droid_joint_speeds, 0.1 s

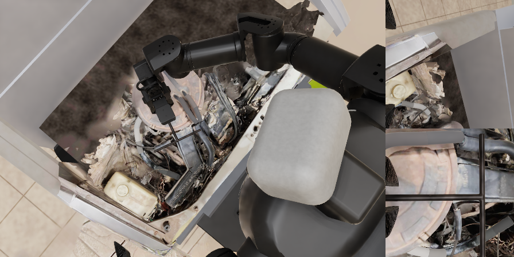R joints -58 -10 74 -59 28 -20 82, 429 6 129, -16 7 -99, 42 91 -1, 26. L joints 32 7 59 -141 0 46 -78, 273 435 328, 75 -32 -57, -39 -92 1, 92. Camera 195 125 1210, 10 -12 -99, -77 -63 0

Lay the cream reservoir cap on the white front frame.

[-0.06, -0.19, -0.14, -0.53, -0.15, 0.25, 0.38, 0.72, 0.00, 0.00, 0.00, 0.00, 0.00, 0.00, 0.00, 0.00]
